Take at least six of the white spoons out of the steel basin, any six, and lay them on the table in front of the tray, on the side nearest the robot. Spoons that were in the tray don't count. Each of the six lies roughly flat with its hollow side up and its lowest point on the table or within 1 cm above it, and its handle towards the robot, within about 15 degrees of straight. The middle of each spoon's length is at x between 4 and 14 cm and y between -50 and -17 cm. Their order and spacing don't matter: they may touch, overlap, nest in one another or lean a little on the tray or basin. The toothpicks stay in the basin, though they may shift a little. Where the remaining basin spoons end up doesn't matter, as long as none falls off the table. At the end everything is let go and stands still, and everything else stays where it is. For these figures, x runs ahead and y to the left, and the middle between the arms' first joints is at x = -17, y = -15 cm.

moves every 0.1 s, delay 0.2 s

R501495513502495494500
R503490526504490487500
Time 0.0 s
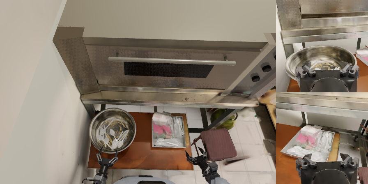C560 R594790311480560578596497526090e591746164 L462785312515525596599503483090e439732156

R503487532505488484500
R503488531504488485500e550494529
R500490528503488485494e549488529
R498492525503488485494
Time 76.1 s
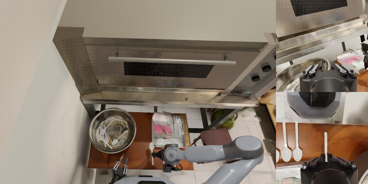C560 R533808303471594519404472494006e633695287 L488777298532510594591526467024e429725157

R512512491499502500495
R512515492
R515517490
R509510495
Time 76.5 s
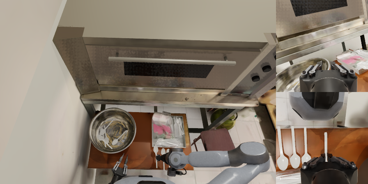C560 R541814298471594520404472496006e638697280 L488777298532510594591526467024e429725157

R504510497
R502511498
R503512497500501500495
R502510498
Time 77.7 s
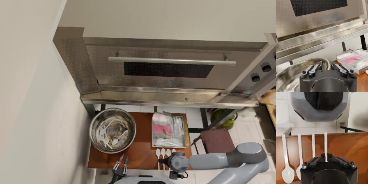C560 R545824296472594520404472498007e638700280 L488777298532510594591526467024e429725157

hold
hold
hold
R495486502501497500500
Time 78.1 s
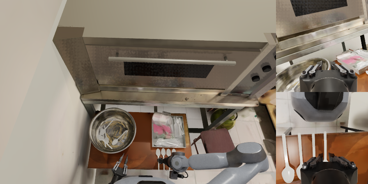C560 R545825296472594520404472498018e638699280 L488777298532510594591526467024e429725157

R490471506501493499500
R481466514503487497500
R475470520505482496500
R472474521505480497500
R474476523504481496500
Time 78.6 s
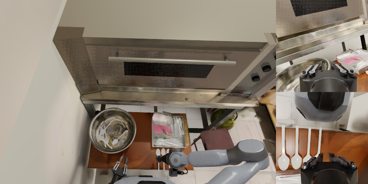C560 R540815299472594518404475484018e635694284 L488777298532510594591526467024e429725157

R474476523504481496500
R474476524505481497500
R474477523505482497500
R473477523504481497500
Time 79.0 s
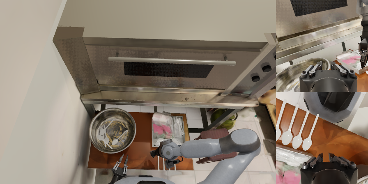C560 R530806307473595514412481457018e625685294 L488777298532510594591526467024e429725157

R473477522504481497500
R475478523505482497500
R476483521504481497500
R477487521504481498500
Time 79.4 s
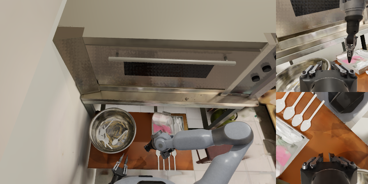C560 R519797314474596511427488433018e614677301 L488777298532510594591526467024e429725157

R478491520504481498500e469478509
R479494518503481498500e464474509
R483496519504482497500
R483498519504482497500
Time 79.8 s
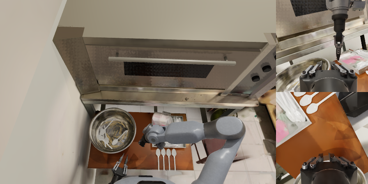C560 R509793321474596508449493414018e604671306 L488777298532510594591526467024e429725157

R480498517503481498500e466483505
R480499516503482498500e460478503
R484500519504482497500
R484502517503481498500
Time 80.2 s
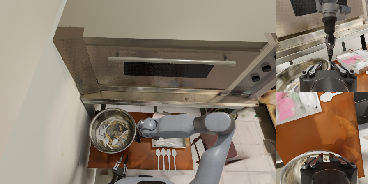C560 R501792327475597504475498403018e591666309 L488777298532510594591526467024e429725157

R484506516503481498500e468493503
R484511515503482498500e467496504
R487514515503481498500
R488517513502481499500
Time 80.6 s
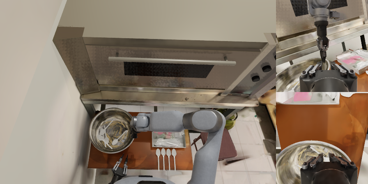C560 R494794333477597502503502400018e578662311 L488777298532510594591526467024e429725157

R490519510502482499500
R489520510502482499500e489523510
R489520510502481499500e493528511
R487520509501481500500
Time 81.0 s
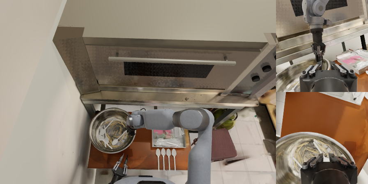C560 R488800337479598499532506405018e568665313 L488777298532510594591526467024e429725157

R488518509502483500500
R492516508502486500500e498526508
R493513505500489500500e504527507
R494507503500495501500
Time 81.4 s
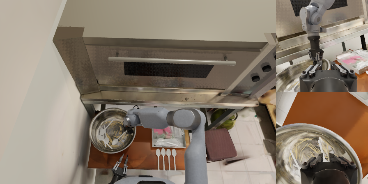C560 R484808341481598496556508418018e564674317 L488777298532510594591526467024e429725157

R495505504500496501500
R496505503501494500500
R497507503501494500500e507521504
R496506502500495500500e510524504
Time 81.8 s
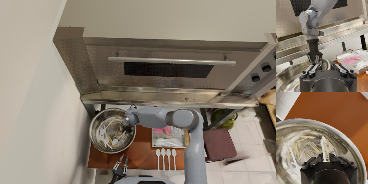C560 R482811342481598494564508424018e565682319 L488777298532510594591526467024e429725157

R496505502499496501500
R495504502500496501500
R497504503501496500500
R499504501500497500500e507519502
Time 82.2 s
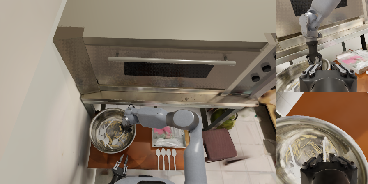C560 R481814343481598493570509429018e566688320 L488777298532510594591526467024e429725157

R500502501e510518502
R498501499
hold
hold
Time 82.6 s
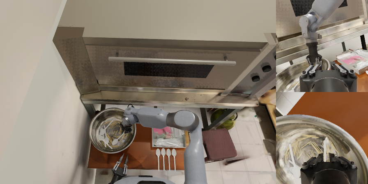C560 R480815343481598493572509432018e568693320 L488777298532510594591526467024e429725157

hold
R499509500
R497518499
R497521498
R497518499
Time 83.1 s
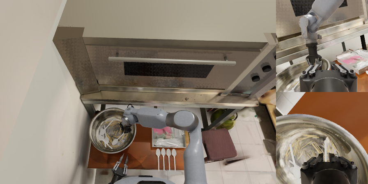C560 R480816344481598493572509431018e567693320 L488777298532510594591526467024e429725157

R497514500e498517500
R498512500e499515500
R498508499
R499505501
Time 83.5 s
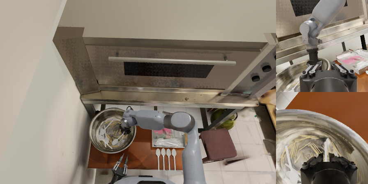C560 R478824343481598493573509432018e565700320 L488777298532510594591526467024e429725157

R500503500500499499482
R500502499500499499482
R501502499500500500491
R501502499500500500495
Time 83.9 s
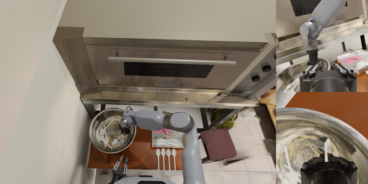C560 R478825343481598493573509432008e565701320 L488777298532510594591526467024e429725157

R501491499500501500495
R501480499500501500495
R504467500500507500495
R507460499500513499495
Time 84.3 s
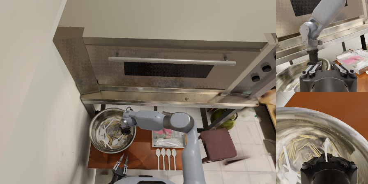C560 R478823342482598493572508431006e566700320 L488777298532510594591526467024e429725157

R509461497499516499495
R509464495498517499495e524490498
R510467496498518499495e524492497
R508467494498519500495
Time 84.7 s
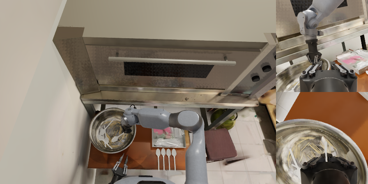C560 R482809342483598495557506418006e572692320 L488777298532510594591526467024e429725157

R508466496499518500495
R509466496499518500495
R505479498500510501495e505475495
R503492503
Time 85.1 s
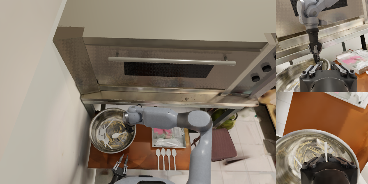C560 R487797340483598496532502405006e581689318 L488777298532510594591526467024e429725157

R502500500
hold
R499498501
R499498501
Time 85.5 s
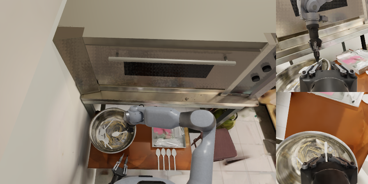C560 R488794340483598498527502404006e582683317 L488777298532510594591526467024e429726157

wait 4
R502498500500508501495 L506501512500501500500
R504497499501516501495 L511502523500502501500
R508497500502518500495e491463492 L513499529500502500500
R508498499501517500495 L513500529
R508498499501517501495 L513499529501502500500e498536521
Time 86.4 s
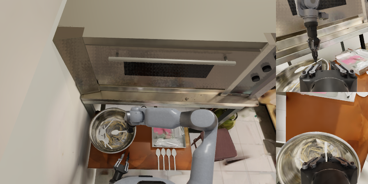C560 R488792340480598501511503401006e581677316 L491779304534511593590526464024e429732160

R508498498500518501495e502486495 L513500529e495536524
R508498497499518501495e500486495 L514501528500503500500
R506498499499518501495 L515501528
R506498498498518501495 L508500518
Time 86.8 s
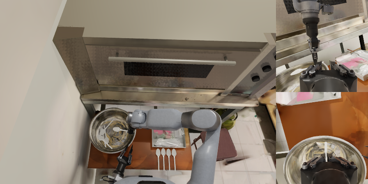C560 R491791339479598507484503401006e581669313 L496779315536512593589526462024e430746167

R505497498498518501495e493482494 L503500506e494507509
R504497498498517501495e489478492 L501502500e490501505
R507497500498517500495
R507498499497518500495
